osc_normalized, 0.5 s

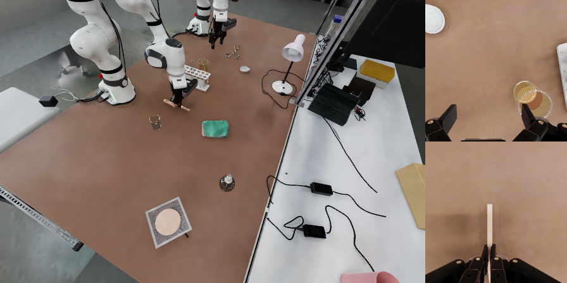R 361 -456 38, 0 0 -100, -1 -100 0, 7. L 365 26 178, 0 0 -100, -23 -97 0, 89. Camera 828 -1091 760, -20 55 -81, 90 44 7

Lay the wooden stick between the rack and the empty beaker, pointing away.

[-0.019, 0.067, -0.085, -0.001, 0.005, 0.013, 1.00, 0.000, 0.000, 0.000, 0.000, 0.000, 0.000, -1.00]
